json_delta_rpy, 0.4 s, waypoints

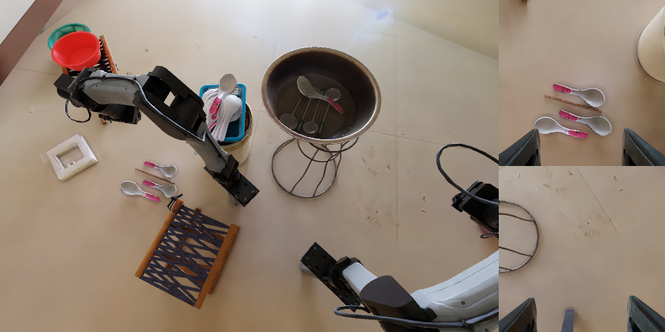R 270 -278 668, 44 -1 -90, 1 -100 2, 59. L -98 607 499, 23 31 -92, 60 -79 -12, 54. Camera -133 11 1169, 25 24 -94, 69 -72 0

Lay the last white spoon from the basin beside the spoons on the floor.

{"right": {"position": {"x": -0.3, "y": 0.2, "z": 0.2}, "grip": 0.61}, "left": {"position": {"x": 160.8, "y": -36.0, "z": 57.3}, "rotation": {"roll": 0.1, "pitch": -2.1, "yaw": -29.5}}}
